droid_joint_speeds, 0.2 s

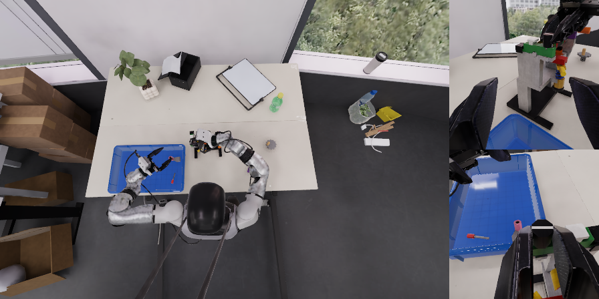R joints -83 -34 49 11 60 37 39, 316 101 204, 6 91 -41, 100 -6 0, 16. L joints -92 112 -135 -12 -98 -53 -49, 257 216 198, 69 -73 -5, -73 -69 -1, 60. Camera 19 -43 1053, 30 0 -95, 3 -100 1

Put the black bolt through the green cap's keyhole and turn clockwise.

[0.21, -0.04, -0.26, -0.61, 0.43, 0.42, -1.10, 1.00, 0.00, 0.00, 0.00, 0.00, 0.00, 0.00, 0.00, 0.28]
